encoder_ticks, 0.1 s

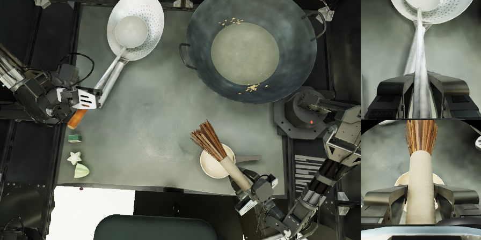R joints 72 23 14 -52 95 137, -247 -207 119, 67 60 -44, 67 -74 0, 33. L joints -48 -25 62 46 75 -151, 7 273 104, 60 -37 -71, -20 -93 31, 12. Camera -284 -27 1012, 22 1 -98, 6 -100 1
2862,2312,2209,1459,3134,3606,33,1498,1764,2755,2570,2903,326,12

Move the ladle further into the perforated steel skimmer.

2862,2312,2209,1459,3134,3606,0,1508,1744,2773,2568,2873,335,0
